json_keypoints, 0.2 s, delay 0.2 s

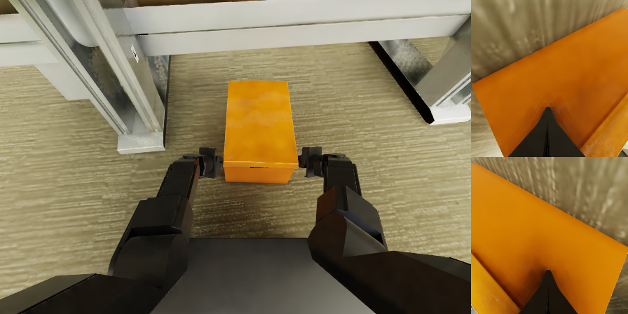R 601 -195 104, 54 52 -66, -78 1 -63, 0. L 601 71 98, 53 -54 -65, 78 1 63, 0. Base. Camera 220 25 777, 50 0 -87, 0 -100 0
{"right": {"points": [535.7, -257.0, 183.3, 608.4, -194.6, 110.3, 592.8, -194.5, 97.7]}, "left": {"points": [536.9, 136.1, 176.5, 608.6, 71.4, 104.5, 593.1, 71.3, 91.9]}, "base": [0.0, 0.0, 0.000]}

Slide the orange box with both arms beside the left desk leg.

{"right": {"points": [535.7, -256.8, 183.2, 608.5, -194.5, 110.3, 593.0, -194.4, 97.6]}, "left": {"points": [536.9, 136.0, 176.6, 608.7, 71.5, 104.6, 593.2, 71.4, 92.0]}, "base": [-0.6, 19.4, 0.035]}
